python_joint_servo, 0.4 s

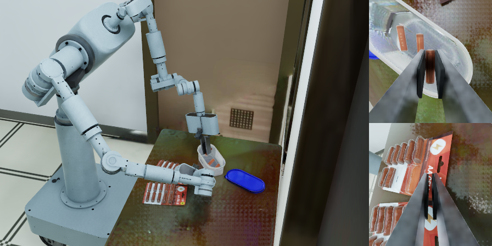R joints 3 73 37 -45 90 94 -76, 448 -150 22, -48 54 -69, 87 19 -46, 4. L joints -154 -100 145 -94 -3 95 49, 485 33 52, 25 -20 -95, -92 25 -29, 13. Camera 931 -1472 1277, -29 77 -56, 94 35 0
right.servo_j([0.057, 1.274, 0.641, -0.794, 1.566, 1.643, -1.320])
right.gripper.move(0.004)
left.servo_j([-2.680, -1.746, 2.536, -1.643, -0.053, 1.656, 0.850])
left.gripper.move(0.013)

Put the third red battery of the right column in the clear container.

right.servo_j([0.058, 1.272, 0.636, -0.795, 1.560, 1.642, -1.312])
right.gripper.move(0.005)
left.servo_j([-2.646, -1.749, 2.531, -1.595, -0.027, 1.602, 0.863])
left.gripper.move(0.028)
